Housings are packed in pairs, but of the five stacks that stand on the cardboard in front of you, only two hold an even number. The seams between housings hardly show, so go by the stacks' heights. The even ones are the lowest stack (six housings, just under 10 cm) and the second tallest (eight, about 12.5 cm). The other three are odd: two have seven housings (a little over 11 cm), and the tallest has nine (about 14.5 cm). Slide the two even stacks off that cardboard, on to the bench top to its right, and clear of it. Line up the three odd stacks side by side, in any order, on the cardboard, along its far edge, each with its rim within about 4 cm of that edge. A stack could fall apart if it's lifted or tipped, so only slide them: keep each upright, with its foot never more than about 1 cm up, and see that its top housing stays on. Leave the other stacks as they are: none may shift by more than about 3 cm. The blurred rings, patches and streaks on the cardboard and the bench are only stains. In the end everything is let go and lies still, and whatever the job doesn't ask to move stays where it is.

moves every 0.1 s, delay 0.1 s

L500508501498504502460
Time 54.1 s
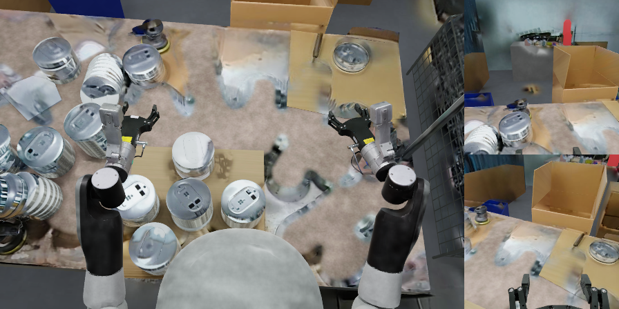C567 R574726386473529592596498529070e582745257 L437721384513526596599498487069e421747256

L501517502497508504460
L499525504495512507460
L500531504493515509462
L497530505492514510474
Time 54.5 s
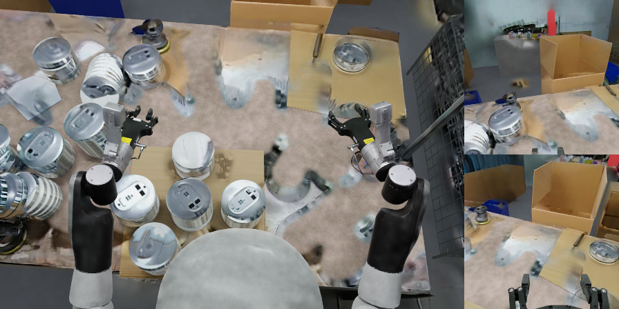C567 R574726386473529592596498529070e582745257 L438729385525532591596503473018e413744256

L497529504492514510490
L498527504492514511500
L497528503492513512500
L497526503492513512500
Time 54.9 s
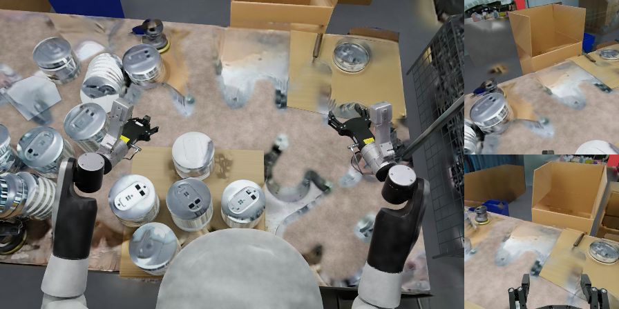C567 R574726386473529592596498529070e582745257 L438742386538548580587512452000e399735260

L497526502492512512500
L496524502493512512500
L498524501493512513500
L497524501493512514500
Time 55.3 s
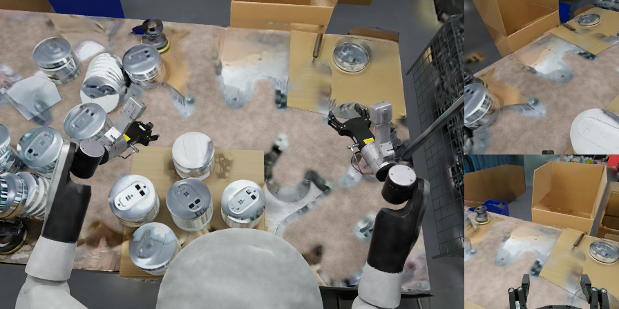C567 R574726386473529592596498529070e582745257 L438753386542563565574519435000e392726267

L498521501494511512500
L497512502496506508500
L499510501497506507500
L500511500497507507500
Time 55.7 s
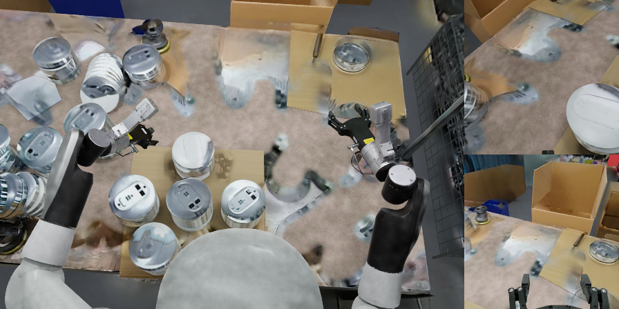C567 R574726386473529592596498529070e582745257 L437761385539574554561523424000e391720274

L500511501498506506500
L500508501498504505500
L501506500498503504500
L501504501499503503500
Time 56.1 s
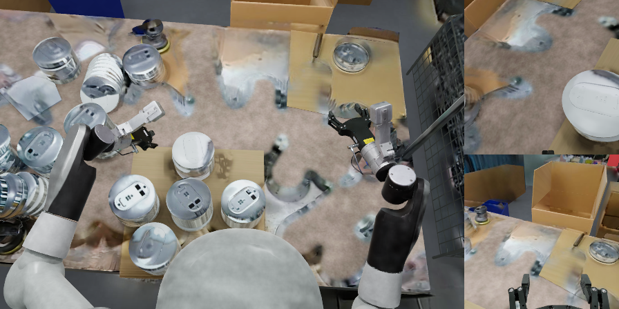C567 R574726386473529592596498529070e582745257 L437766385537579549553525419000e392717278

L501506501499504504500
L500507500499504504500
L501506500499504504500
L500504500499502503500
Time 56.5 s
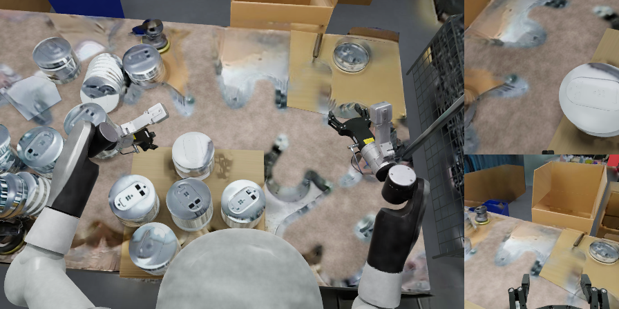C567 R574726386473529592596498529070e582745257 L437768385535582545548526416000e393716280

hold
hold
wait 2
L500505500498503503500
L500511499497506507500
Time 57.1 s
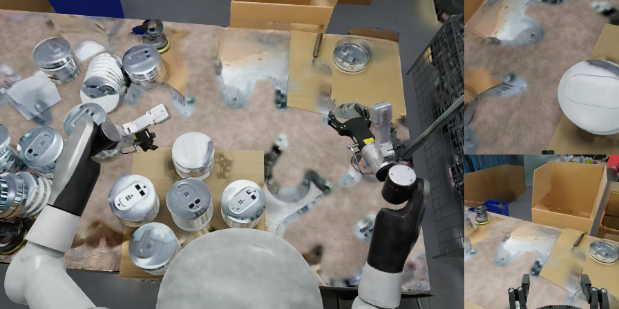C567 R574726386473529592596498529070e582745257 L437769385534584544545526415000e393715281

L502516499497509511500
L503520499496511513500
L505522499496512514500
L506522500496511514500
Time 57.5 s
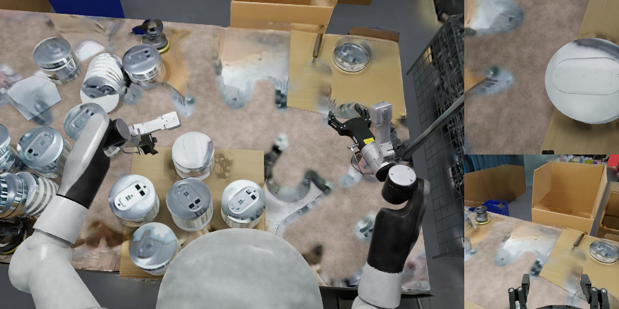C567 R574726386473529592596498529070e582745257 L437777384524591535529527408000e397713286

L508523500497511514500
L508523500498512514500
L509525499498512515500
L510527500499512515500e523495516
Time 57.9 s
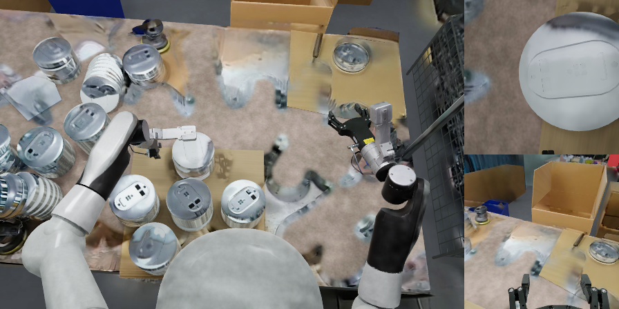C567 R574726386473529592596498529070e582745257 L439787384509596528508527404000e405712293

L512527500499510512500e522497513
L508525501500508511500
L511516499500505506500
L514508497499503502500
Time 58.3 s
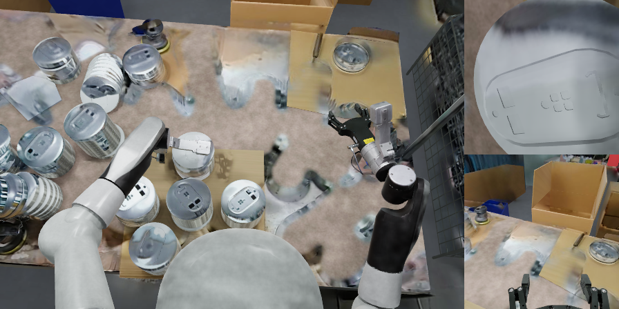C567 R574726386473529592596498529070e582745257 L443797385496596527491527404000e413711298

L514504498
L516502498
L521500497500499500500
L525499497
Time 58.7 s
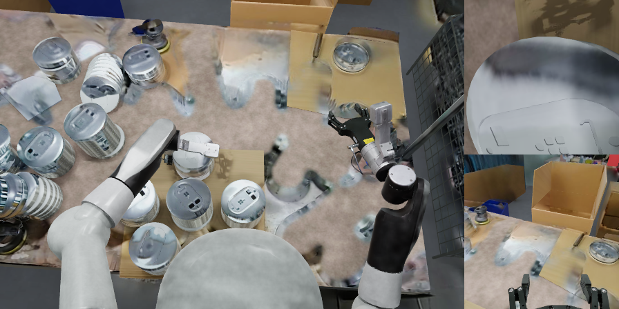C567 R574726386473529592596498529070e582745257 L448798384495596526490526404000e418712299

L536499495
L543499494501501499500
L530500496
L532501495
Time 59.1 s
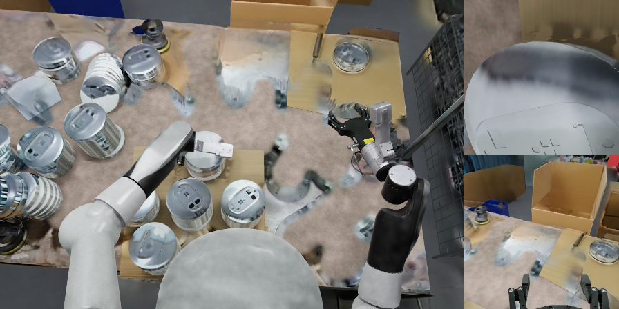C567 R574726386473529592596498529070e582745257 L459798383494596527491527404000e423713300

L534502494500499499500
L533501494
L532501494e518497504
L528502495500499500500e519496504
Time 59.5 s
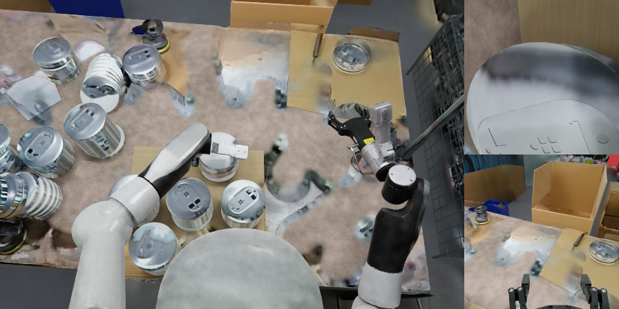C567 R574726386473529592596498529070e582745257 L469797382494596528492528404000e429713301

L500500500
L500500500500500500500
L488502502500496501500
L504501499
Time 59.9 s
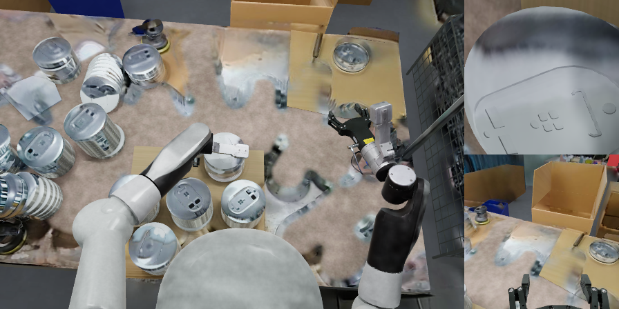C567 R574726386473529592596498529070e582745257 L469798382493596528495528404000e430712302

hold
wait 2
L492499500
L484497501
L484482503500501500500
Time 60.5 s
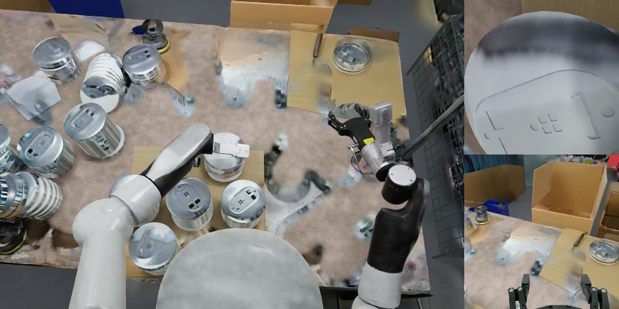C567 R574726386473529592596498529070e582745257 L468798382493596528495528404000e429712302

L491468504500502499500
L496453510501504497500
L496448511501504497500
L497448514501505497500
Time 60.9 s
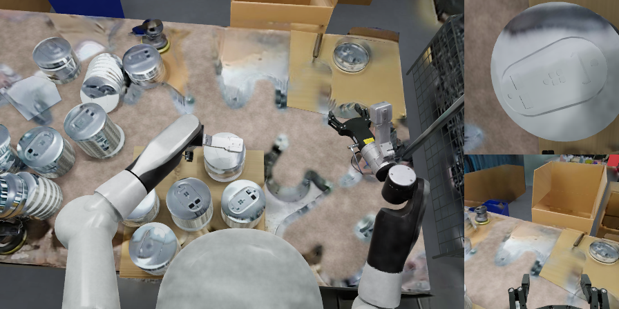C567 R574726386473529592596498529070e582745257 L465785383496596527493527404000e422706303

L500452513501505497500e490468508
L500470511502504499500e494475506
L498486511503505501500
L500498505502504500500
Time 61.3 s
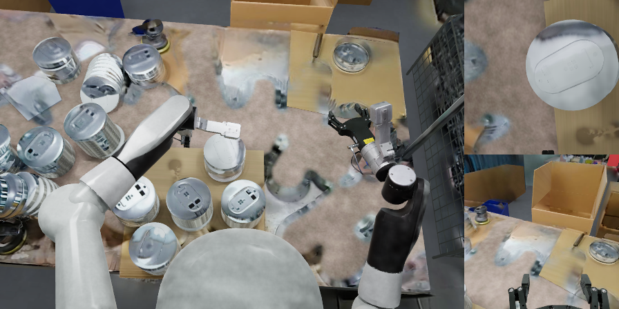C567 R574726386473529592596498529070e582745257 L465770387501596528487528405000e418697305

L500498504
Le501495501
hold
L498498501
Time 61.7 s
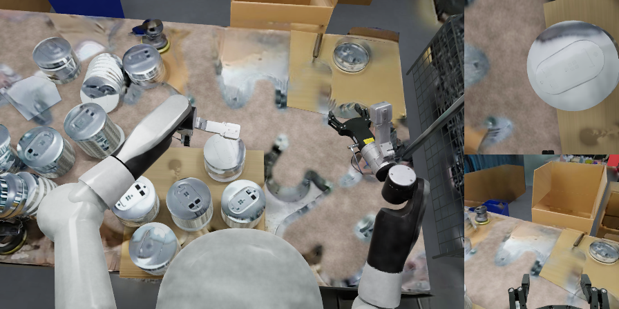C567 R574726386473529592596498529070e582745257 L465770388503595530485530406000e418696306

hold
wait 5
L501515500500501501500
L501529499500502502500
L503539496500502502500
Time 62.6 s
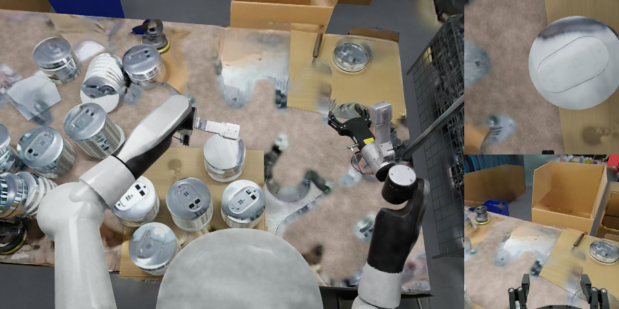C567 R574726386473529592596498529070e582745257 L465772389502595531484531406000e418697306

L504540496501502502500
L504540495
L503527495500502501500
L504526495
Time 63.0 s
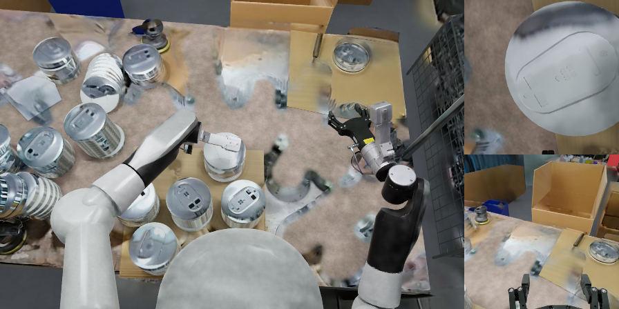C567 R574726386473529592596498529070e582745257 L466786388500595532481532407000e423703305

L506532497501501501500
L506532494
L509520494
L511512496500501501500
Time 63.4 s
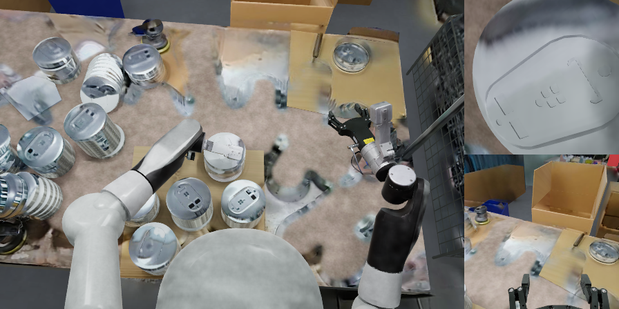C567 R574726386473529592596498529070e582745257 L467797388499594533480532408000e427708304

L515507495
L516504494
L520501494500499500500
L523501493
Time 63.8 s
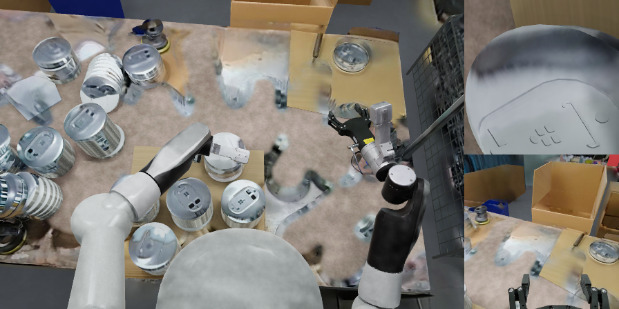C567 R574726386473529592596498529070e582745257 L473798386499594534479533408000e431709304

L516502494
L519502493
L519503492499500499500
L523503491
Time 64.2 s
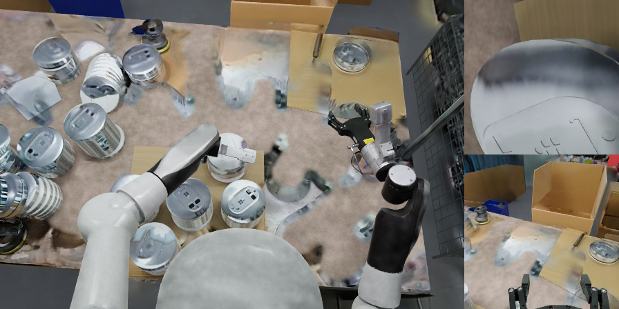C567 R574726386473529592596498529070e582745257 L477798386497594534481533408000e434709304

L519503492
L515502493
L511502494
L512503494499500499500
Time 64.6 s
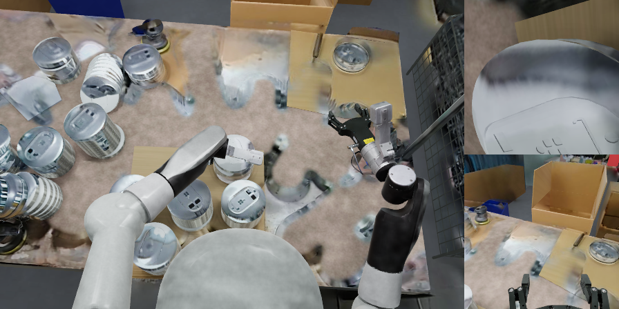C567 R574726386473529592596498529070e582745257 L482798385497594534482533407000e437710304

L514503494
L516503493
L515502493
L511502494
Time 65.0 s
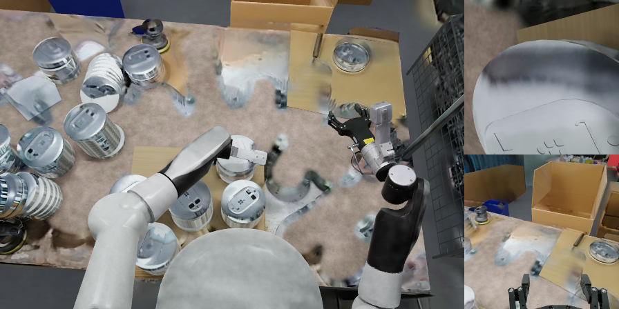C567 R574726386473529592596498529070e582745257 L484798384497594534482533407000e439710304

L508503495
L507503496
L507503496
L507502495
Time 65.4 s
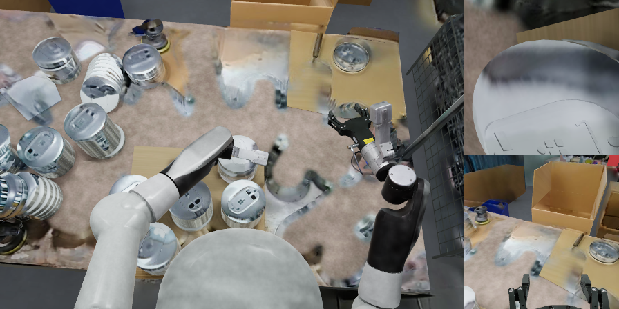C567 R574726386473529592596498529070e582745257 L485798384497594534483533407000e440710304

L507502495
L506502496
L504502497
L504502497
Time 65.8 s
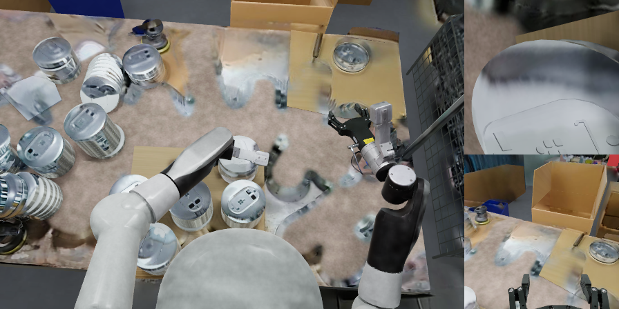C567 R574726386473529592596498529070e582745257 L486798383497594534482533407000e439710304

L504502497
L504502497
L504502497
L504502497
L504502497
L504502497
L504502497
L504502497
L495499499
L486495501
L475481503499501496500
L468467507499501494500
L458460509499502493540
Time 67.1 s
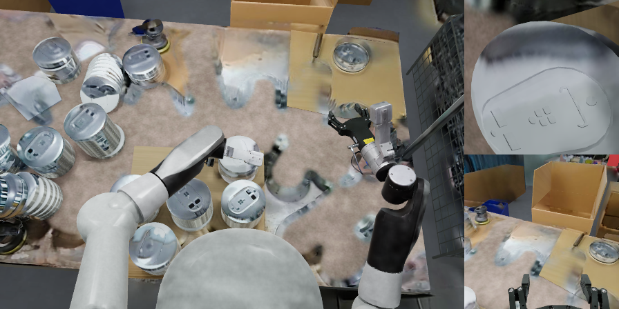C567 R574726386473529592596498529070e582745257 L481794382502595531481531407000e431708304

L454460507498503492540
L448461506499502491540
L447463505499501491540
L446465501499501491528
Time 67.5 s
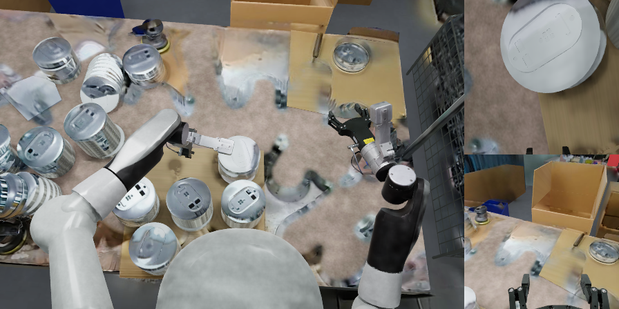C567 R574726386473529592596498529070e582745257 L465779383516595527480530407048e410702301

L447464500500501491515
L446465499501501492500
L446465498501501492500
L455471498500500494500
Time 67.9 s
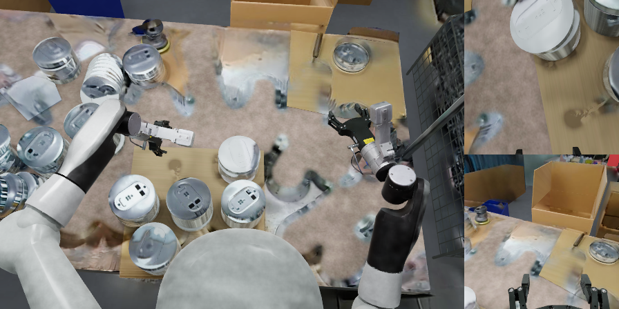C567 R574726386473529592596498529070e582745257 L445766381530592525480532407068e395697293

L462476499500499495500
L480486500e490489493
L489494502e495491498
L496498502
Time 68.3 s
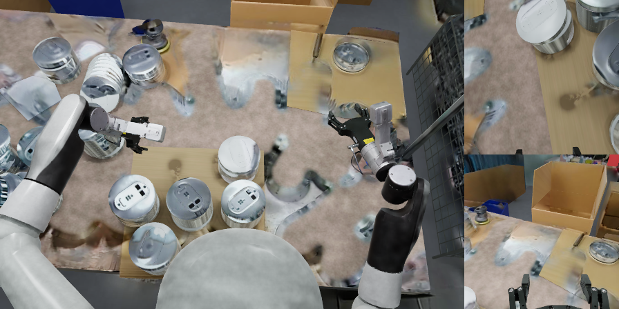C567 R574726386473529592596498529070e582745257 L435759379537590524482532407068e388693288

L496498502
L496498502
L497499501
L497499501
